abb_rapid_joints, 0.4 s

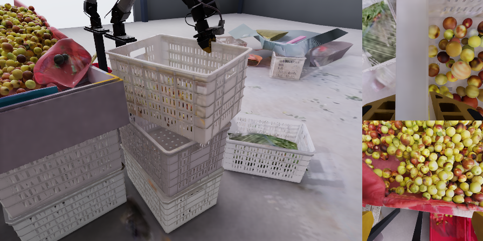R joints -12 76 97 -84 -7 -12, 269 -172 427, 47 2 -88, 3 -100 -1, 94. L joints 115 128 87 -21 7 13, -200 612 117, -9 47 -88, 99 17 0, 14. Camera 658 1315 405, -59 -61 -53, -73 69 2
T_ROB_R: MoveAbsJ [-12.0,75.8,96.9,-84.1,-6.7,-12.1], vmax, fine, tool0;
T_ROB_R: g_MoveTo 94.0;
T_ROB_L: MoveAbsJ [115.0,128.2,86.7,-21.2,7.4,13.1], vmax, fine, tool0;
T_ROB_L: g_MoveTo 14.3;

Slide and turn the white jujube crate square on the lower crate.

T_ROB_L: MoveAbsJ [113.7,128.8,90.6,-22.3,8.0,15.8], vmax, fine, tool0;
T_ROB_L: g_MoveTo 0.0;
